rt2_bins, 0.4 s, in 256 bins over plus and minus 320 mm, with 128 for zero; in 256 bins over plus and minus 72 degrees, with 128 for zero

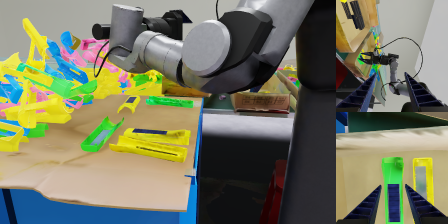R 175 -431 -18, 31 10 -94, 31 -95 0, 55. L 327 -82 236, -10 -100 0, 1 0 100, 64. Camera 25 683 261, 42 -85 -32, -90 -44 0

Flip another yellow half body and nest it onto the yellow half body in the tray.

0 130 127 162 129 128 126 116 128 128 128 128 128 128 96
